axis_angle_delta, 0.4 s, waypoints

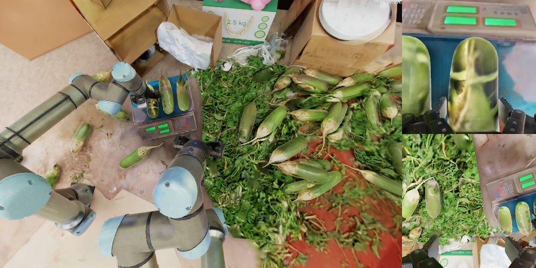R 368 -366 429, 48 -1 -88, 2 100 0, 87. L 567 -34 120, 0 0 -100, -39 92 0, 72. Camera 278 -426 1029, 17 11 -98, 16 -98 -8

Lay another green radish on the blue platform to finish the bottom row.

left position: -0.5 0.9 3.5; rotation: 0.20 0.58 -0.79 0.5; gripper: 7.2
